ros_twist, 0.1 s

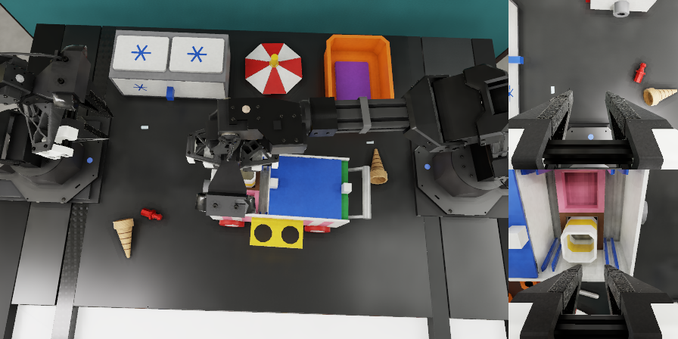R -37 46 153, 0 -1 -100, 4 100 -1, 24. L -1 266 232, -1 -50 -86, -100 1 0, 33. Camera -219 13 791, 26 0 -97, 3 -100 1

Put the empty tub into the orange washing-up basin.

right_twist: {linear: {x: -0.008, y: 0.002, z: -0.001}, angular: {x: 0.00, y: 0.00, z: 0.00}}
right_gripper: {position: 0.024}
left_twist: {linear: {x: 0.000, y: 0.000, z: 0.000}, angular: {x: 0.00, y: 0.00, z: 0.00}}
left_gripper: {position: 0.033}
